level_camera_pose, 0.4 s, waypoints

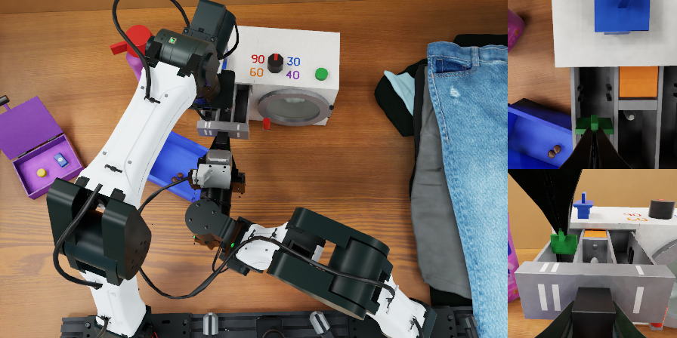R -60 754 313, 8 1 100, 100 0 -8, 20. L -84 715 386, 1 96 28, 100 1 -9, 3. Camera 894, 0 95 33, 100 0 0
R485689328508501600600500492020 L479679346501596528600501491003

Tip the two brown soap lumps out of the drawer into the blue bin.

R485689328508501600600500492000 L480674351502593536600501492000
